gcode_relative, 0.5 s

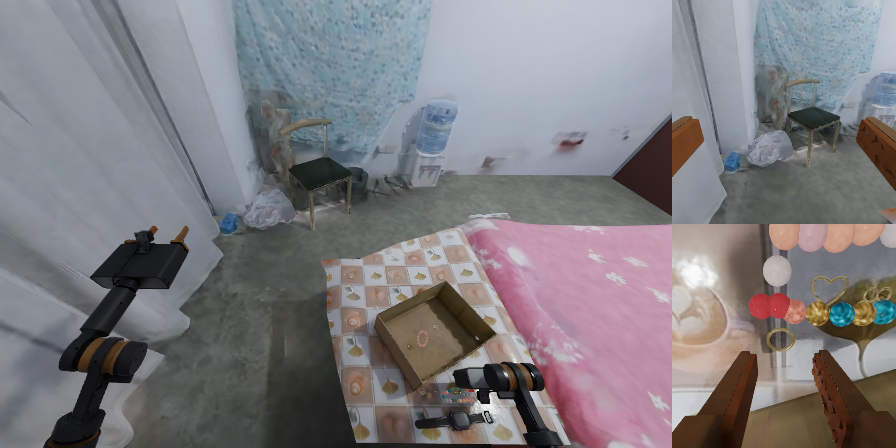R 407 -418 25, 19 1 -98, 0 100 1, 26. L 629 420 462, 100 -1 1, -1 -100 0, 72. Base. Camera 228 -1 875, 72 0 -69, 0 -100 0

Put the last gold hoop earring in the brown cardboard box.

T1 G91 G1 X1.3 Y-0.9 Z-6.3 A-0.2 B-0.5 C0.1 S25.1
